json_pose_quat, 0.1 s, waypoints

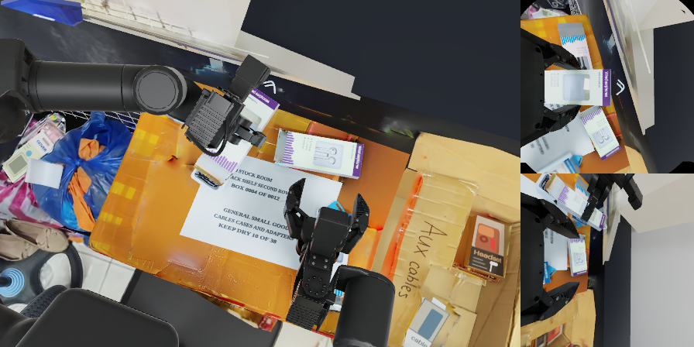R 443 -179 192, 83 14 -53, 17 -99 0, 101. L 501 46 93, 31 -6 -95, -17 -99 1, 80. Camera 246 -118 1001, 19 9 -98, 44 -90 0
{"right": {"position": [0.443, -0.179, 0.192], "rotation": [0.039, -0.872, -0.075, -0.482], "gripper": 0.101}, "left": {"position": [0.501, 0.046, 0.093], "rotation": [0.019, 0.984, -0.082, 0.159], "gripper": 0.080}}

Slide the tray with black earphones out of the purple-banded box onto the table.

{"right": {"position": [0.424, -0.130, 0.173], "rotation": [0.034, -0.906, -0.109, -0.408], "gripper": 0.100}, "left": {"position": [0.504, 0.057, 0.098], "rotation": [0.011, 0.994, -0.041, 0.104], "gripper": 0.066}}
